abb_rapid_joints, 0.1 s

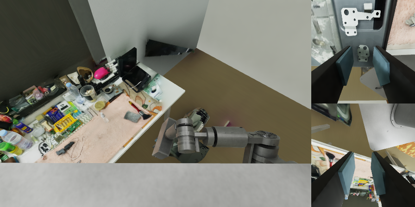R joints 136 -98 1 83 41 -74 18, 305 -10 185, 9 29 -95, -95 31 1, 25. L joints -46 -107 66 -118 -6 69 -16, 6 494 49, 3 2 -100, 72 -69 1, 32. Torso joints 12. Base. Camera 72 1 875, 56 0 -83, 0 -100 1
T_ROB_R: MoveAbsJ [136.5,-97.7,1.5,82.9,41.3,-74.4,18.0], vmax, fine, tool0;
T_ROB_R: g_MoveTo 25.4;
T_ROB_L: MoveAbsJ [-45.5,-107.1,65.9,-117.9,-5.6,68.9,-15.8], vmax, fine, tool0;
T_ROB_L: g_MoveTo 32.2;
Set_torso [12.4];
Set_base [0.0,0.0,0.0];

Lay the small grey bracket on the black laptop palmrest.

T_ROB_R: g_MoveTo 26.3;
T_ROB_L: MoveAbsJ [-43.4,-106.2,67.9,-121.1,-5.6,70.4,-18.6], vmax, fine, tool0;
T_ROB_L: g_MoveTo 31.8;
